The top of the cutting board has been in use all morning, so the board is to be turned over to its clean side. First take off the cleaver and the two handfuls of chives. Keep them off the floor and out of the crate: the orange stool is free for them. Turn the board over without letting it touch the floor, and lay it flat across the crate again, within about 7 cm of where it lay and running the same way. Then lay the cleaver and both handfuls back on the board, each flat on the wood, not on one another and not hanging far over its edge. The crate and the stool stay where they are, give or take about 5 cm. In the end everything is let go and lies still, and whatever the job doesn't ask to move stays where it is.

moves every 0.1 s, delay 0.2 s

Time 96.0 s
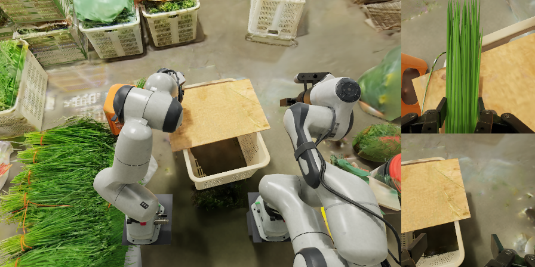C563 R601702389501588548600498502088e586657237 L462787462505593536599500486045e461654350

L447488527505499499490
L447488528505499499490
L446488530505499499490
L446489530505499499490
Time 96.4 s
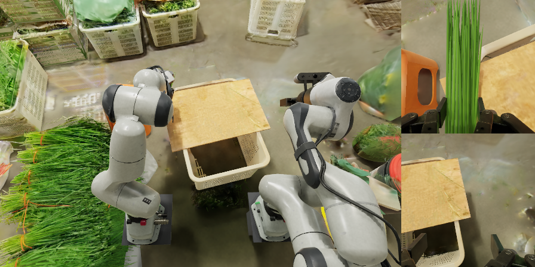C563 R601702389501588548600498502088e586657237 L446787464505593536599501485045e452654353

L445490530505499499490
L444492530505498499490
L443493531505498499490
L443495531505498499490
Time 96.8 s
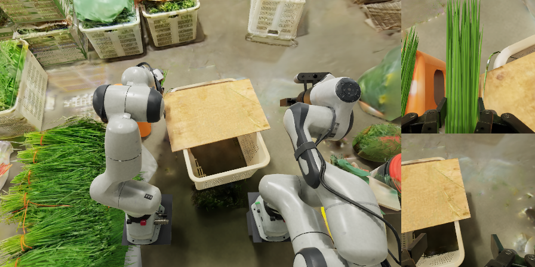C563 R601702389501588548600498502088e586657237 L432786467506593537599500483045e445654355

L442497532504498499490
L441499533504499499490
L440499533504499500490
L439499533505499500490
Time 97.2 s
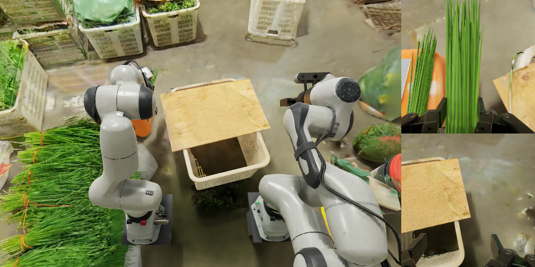C563 R601702389501588548600498502088e586657237 L418786469507593536598499483045e438655357

L438499533505498500490
L438499532505498500490
L437499532504498500490
L437499531504499501490
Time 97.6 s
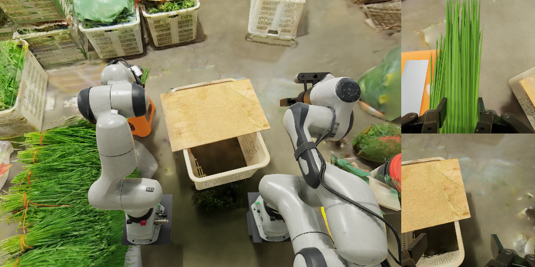C563 R601702389501588548600498502088e586657237 L404786472508593537598499482045e431658359

L436499531504499501490
L435500530504499501490
L433501530504499501490
L432503529504499502490
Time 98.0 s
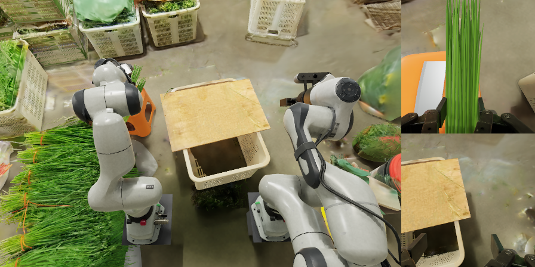C563 R601702389501588548600498502088e586657237 L391786476509593537598498481045e425662361

L432505529504499502490
L433509528503499502490
L433512527503499502490
L435518526503499502490
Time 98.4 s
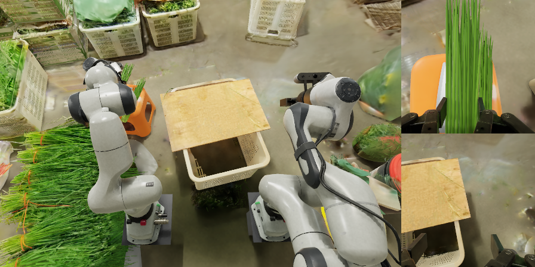C563 R601702389501588548600498502088e586657237 L377788479510592537598497481045e418669364

L436523526504499503490
L442532524504499503490
L448538523504499503490
L458542520503499502490
